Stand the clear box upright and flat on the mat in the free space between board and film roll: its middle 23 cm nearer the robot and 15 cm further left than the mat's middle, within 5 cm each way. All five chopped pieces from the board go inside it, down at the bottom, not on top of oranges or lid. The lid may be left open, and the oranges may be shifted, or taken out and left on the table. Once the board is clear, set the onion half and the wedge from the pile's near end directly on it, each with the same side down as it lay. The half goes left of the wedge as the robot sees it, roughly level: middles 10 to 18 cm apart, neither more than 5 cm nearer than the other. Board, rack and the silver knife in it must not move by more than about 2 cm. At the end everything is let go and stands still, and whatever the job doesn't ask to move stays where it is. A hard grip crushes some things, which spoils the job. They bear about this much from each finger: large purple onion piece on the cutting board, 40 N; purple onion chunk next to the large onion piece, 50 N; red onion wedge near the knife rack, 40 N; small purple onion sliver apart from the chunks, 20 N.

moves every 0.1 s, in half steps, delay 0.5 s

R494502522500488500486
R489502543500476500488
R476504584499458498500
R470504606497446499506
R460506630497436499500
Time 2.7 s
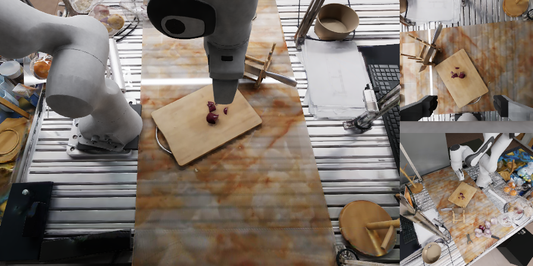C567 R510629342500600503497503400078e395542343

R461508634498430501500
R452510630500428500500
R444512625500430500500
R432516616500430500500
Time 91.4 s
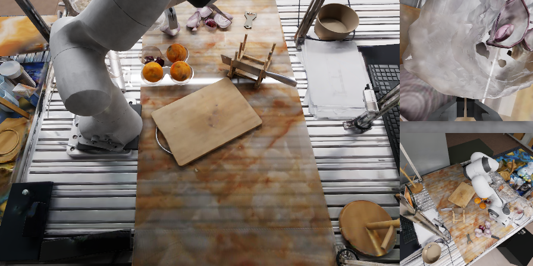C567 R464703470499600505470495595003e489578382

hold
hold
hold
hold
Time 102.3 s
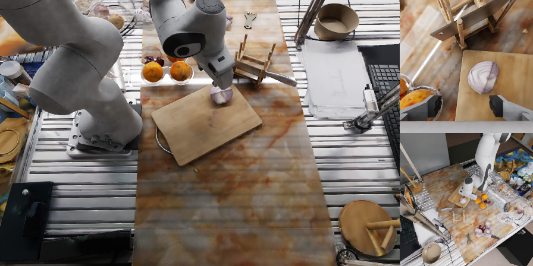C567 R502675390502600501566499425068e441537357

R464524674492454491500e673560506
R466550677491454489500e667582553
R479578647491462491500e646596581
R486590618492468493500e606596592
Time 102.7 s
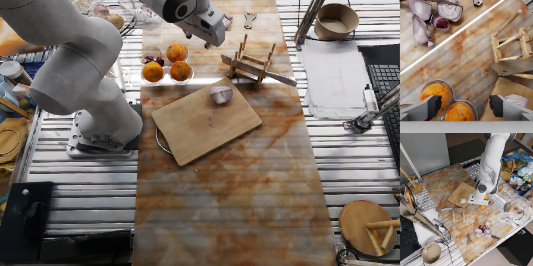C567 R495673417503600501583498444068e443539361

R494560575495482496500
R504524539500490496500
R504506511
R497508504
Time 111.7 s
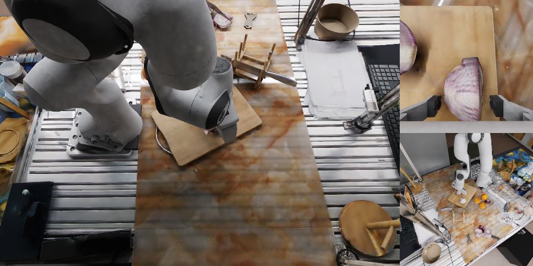C567 R511693342504599491542490410069e464545326

R559468499
R541478500
R516492500
R505498502
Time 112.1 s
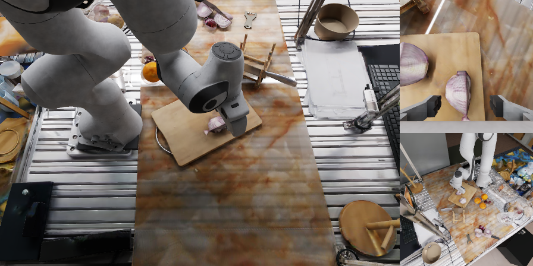C567 R519682342505599491542490410069e454540334

hold
hold
hold
hold
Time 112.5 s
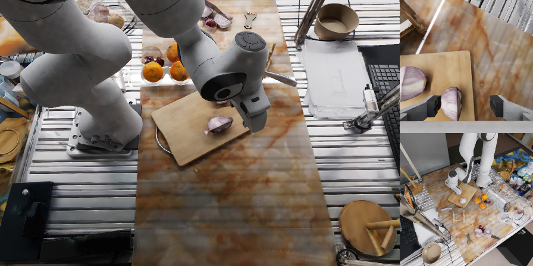C567 R529677342504599491542490410069e453539336

hold
hold
hold
hold
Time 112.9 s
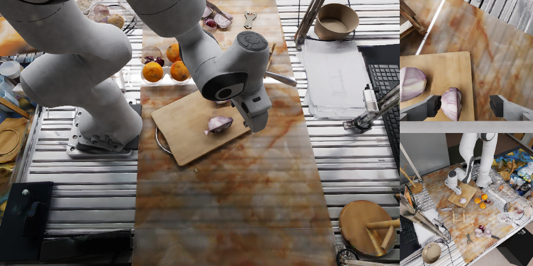C567 R529677342504599491542490410069e454539336

hold
hold
hold
hold
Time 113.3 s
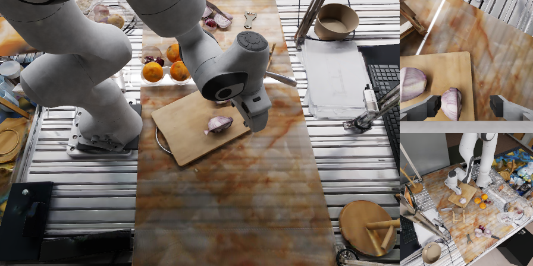C567 R529677342504599491542490410069e454539336

hold
hold
hold
hold
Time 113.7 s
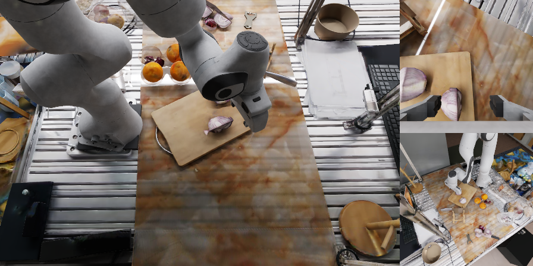C567 R529677342504599491542490410069e454539336

done
